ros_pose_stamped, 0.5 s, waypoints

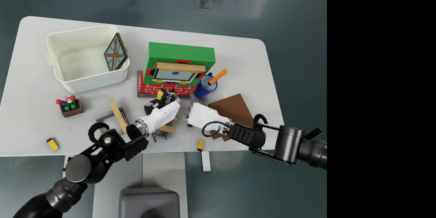R 402 -96 37, 0 0 -100, 19 98 0, 37, tips -65 119 176, -73 175 192, -67 123 143, -86 121 132, -107 126 124. L 436 55 121, 71 3 -70, 4 -100 -1, 16, tips 31 117 190, 33 171 200, 40 128 150, 61 130 141, 82 136 135. Camera 195 170 748, 31 -19 -93, 0 -98 20
right_pose: {position: {x: 0.4023, y: -0.0959, z: 0.0370}, orientation: {x: 0.095, y: 0.995, z: 0.001, w: 0.002}}
right_gripper: {position: 0.0365}
right_thumb: {thumb_x: -0.0652, thumb_y: 0.1185, thumb_z: 0.1760}
right_index: {index_x: -0.0732, index_y: 0.1748, index_z: 0.1920}
right_middle: {middle_x: -0.0665, middle_y: 0.1229, middle_z: 0.1431}
right_ring: {ring_x: -0.0864, ring_y: 0.1212, ring_z: 0.1324}
right_little: {little_x: -0.1072, little_y: 0.1258, little_z: 0.1239}
left_pose: {position: {x: 0.4361, y: 0.0550, z: 0.1211}, orientation: {x: -0.922, y: -0.019, z: -0.387, w: 0.011}}
left_gripper: {position: 0.0162}
left_thumb: {thumb_x: 0.0310, thumb_y: 0.1169, thumb_z: 0.1904}
left_index: {index_x: 0.0335, index_y: 0.1710, index_z: 0.1996}
left_middle: {middle_x: 0.0398, middle_y: 0.1284, middle_z: 0.1498}
left_ring: {ring_x: 0.0605, ring_y: 0.1302, ring_z: 0.1408}
left_little: {little_x: 0.0815, little_y: 0.1356, little_z: 0.1346}

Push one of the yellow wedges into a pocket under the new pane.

right_pose: {position: {x: 0.4023, y: -0.0959, z: 0.0369}, orientation: {x: 0.095, y: 0.995, z: 0.001, w: 0.002}}
right_gripper: {position: 0.0409}
right_thumb: {thumb_x: -0.0650, thumb_y: 0.1190, thumb_z: 0.1759}
right_index: {index_x: -0.0732, index_y: 0.1740, index_z: 0.1920}
left_pose: {position: {x: 0.4485, y: 0.0596, z: 0.1249}, orientation: {x: -0.917, y: -0.020, z: -0.398, w: 0.010}}
left_gripper: {position: 0.0000}
left_thumb: {thumb_x: 0.0310, thumb_y: 0.1170, thumb_z: 0.1903}
left_index: {index_x: 0.0335, index_y: 0.1708, index_z: 0.1995}
